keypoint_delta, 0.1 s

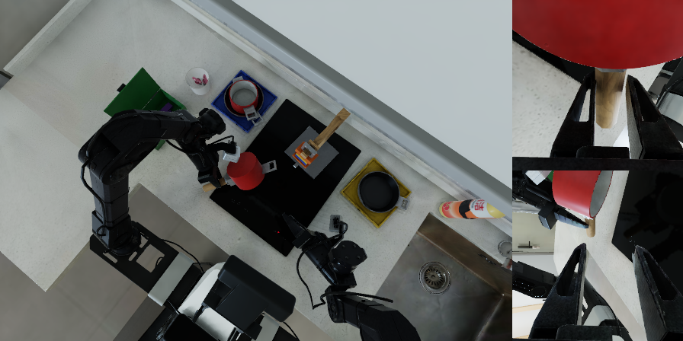R 90 753 -5, -59 37 72, 43 90 -11, 36. L -109 816 106, 35 78 -52, 3 -56 -83, 21. Camera 900, 0 99 17, 100 0 0

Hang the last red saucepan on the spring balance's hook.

R490519528487488488478483496 L490505503511493504513473468
